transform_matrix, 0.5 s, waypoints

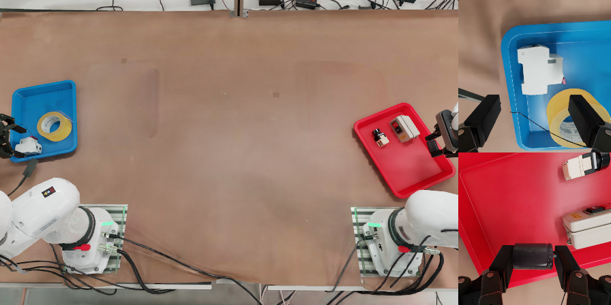R 275 -680 114, 1 5 -100, 99 12 1, 47. L 300 812 85, 2 -4 -100, 99 15 2, 83. Camera -51 21 1033, 31 2 -95, 0 -100 -2
right matrix: -0.116 0.993 0.005 0.275 0.992 0.116 0.049 -0.680 0.048 0.011 -0.999 0.114; gripper: 0.047
left matrix: -0.147 0.989 0.022 0.300 0.988 0.148 -0.038 0.812 -0.041 0.016 -0.999 0.085; gripper: 0.083

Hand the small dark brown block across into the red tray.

right matrix: -0.136 0.991 0.008 0.267 0.991 0.136 0.003 -0.716 0.002 0.008 -1.000 0.106; gripper: 0.007
left matrix: -0.227 0.974 0.007 0.303 0.974 0.227 0.000 0.846 -0.001 0.007 -1.000 0.072
